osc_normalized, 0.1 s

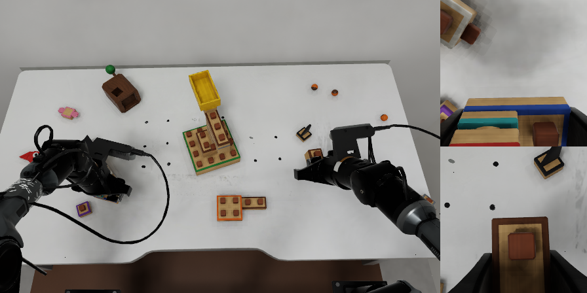R 296 -219 146, 55 16 -82, 15 -98 -9, 31. L 261 283 82, -1 -2 -100, -30 -95 2, 63. Camera -1 4 850, 44 0 -90, -2 -100 -1

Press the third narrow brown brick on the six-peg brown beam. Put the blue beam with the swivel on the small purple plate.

[0.023, 0.050, 0.020, -0.004, 0.013, 0.020, 1.00, -0.019, 0.022, 0.004, 0.000, -0.002, 0.049, 0.57]
